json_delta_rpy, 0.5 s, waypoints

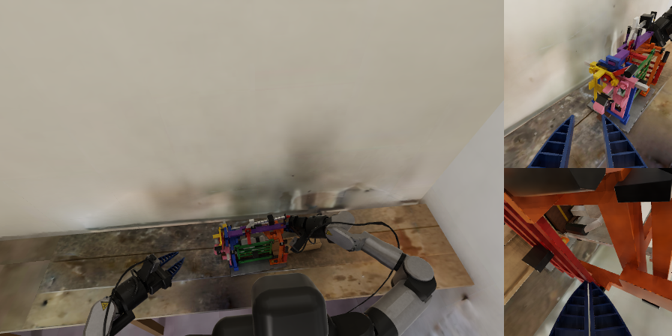R 475 -115 138, 38 64 -67, 34 58 74, 1. L 328 304 269, 67 -67 -32, -71 -71 0, 30. Camera -65 41 1203, 65 -4 -76, -9 -100 -3

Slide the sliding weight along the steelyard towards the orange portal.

{"right": {"position": {"x": -25.5, "y": -38.6, "z": 47.4}, "rotation": {"roll": 5.4, "pitch": 0.2, "yaw": 0.2}, "grip": 0.39}, "left": {"position": {"x": 0.0, "y": 0.1, "z": 0.0}, "grip": 0.29}}
